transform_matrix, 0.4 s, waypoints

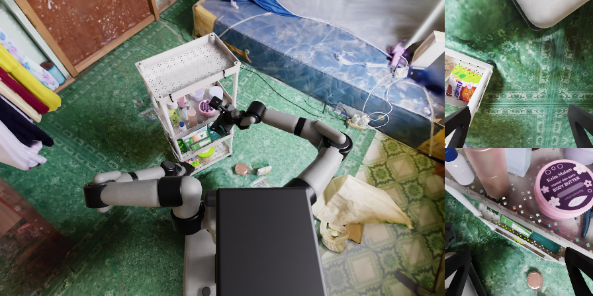R 425 66 614, 33 59 -73, 87 -49 0, 89. L 245 241 358, 1 3 -100, -83 55 1, 89. Camera -161 43 1494, 46 0 -89, 0 -100 0
right matrix: 0.356 0.873 0.334 0.425 0.643 -0.488 0.591 0.066 0.679 0.005 -0.734 0.614; gripper: 0.089
left matrix: -0.553 -0.833 0.009 0.245 -0.833 0.553 0.031 0.241 -0.031 0.010 -0.999 0.358; gripper: 0.089

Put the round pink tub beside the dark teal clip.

done
